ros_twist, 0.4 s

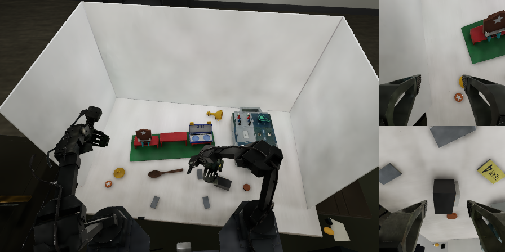R 215 -175 67, -14 -31 -94, 91 -41 0, 65. L 325 357 292, 46 10 -88, -25 -94 -23, 62. Camera -167 -8 1059, 57 -4 -82, -6 -100 1

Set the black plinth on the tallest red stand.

right_twist: {linear: {x: -0.007, y: -0.015, z: -0.039}, angular: {x: 0.01, y: 0.00, z: -0.01}}
right_gripper: {position: 0.066}
left_twist: {linear: {x: 0.000, y: 0.000, z: 0.000}, angular: {x: 0.00, y: 0.00, z: 0.00}}
left_gripper: {position: 0.062}
